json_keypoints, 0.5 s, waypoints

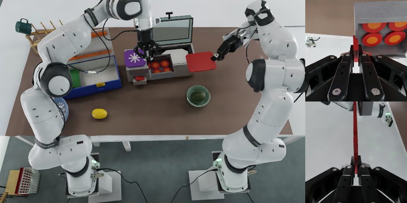R 427 -287 295, -64 77 -4, -1 -6 -100, 7. L 415 31 292, -51 -10 -86, 13 -99 3, 9. Camera -230 27 1163, 44 -1 -90, -2 -100 0
{"right": {"points": [504.2, -379.1, 300.2, 427.4, -286.3, 308.5, 427.2, -288.0, 281.7]}, "left": {"points": [476.0, 43.1, 395.3, 417.3, 17.0, 292.9, 413.4, 45.9, 291.9]}}

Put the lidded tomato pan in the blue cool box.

{"right": {"points": [497.3, -349.0, 302.2, 421.3, -255.6, 305.0, 421.4, -257.1, 285.0]}, "left": {"points": [457.9, 41.9, 402.6, 397.2, 24.0, 300.1, 395.6, 43.9, 299.6]}}
